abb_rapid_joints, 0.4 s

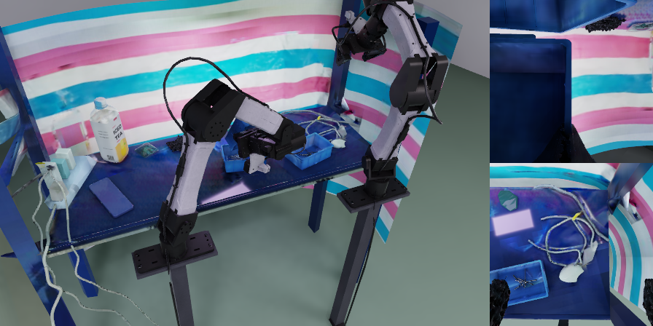R joints -13 76 99 -83 -7 -11, 277 -350 311, 51 2 -86, 0 -100 -2, 94. L joints -72 112 73 -56 -73 87, 261 39 126, 90 32 -29, -32 95 5, 2. Camera -679 386 842, 72 -29 -63, -37 -93 1
T_ROB_R: MoveAbsJ [-13.1,76.1,99.0,-83.2,-7.1,-11.4], vmax, fine, tool0;
T_ROB_R: g_MoveTo 94.0;
T_ROB_L: MoveAbsJ [-71.9,112.4,73.3,-55.7,-73.1,87.4], vmax, fine, tool0;
T_ROB_L: g_MoveTo 1.9;

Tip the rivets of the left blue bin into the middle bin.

T_ROB_L: MoveAbsJ [-72.7,111.1,70.3,-52.7,-80.0,86.6], vmax, fine, tool0;
T_ROB_L: g_MoveTo 0.0;
